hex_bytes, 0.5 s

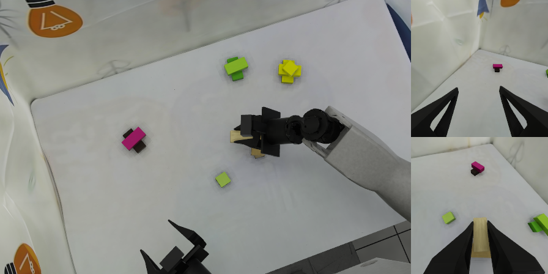R 75 1170 212, -76 65 3, 4 -1 100, 27. L -100 1079 -21, -67 37 65, 70 0 72, 80. Camera 1251, 0 98 18, 100 0 0

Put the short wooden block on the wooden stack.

64C8257337C2800849FFF8008008008008008001BC
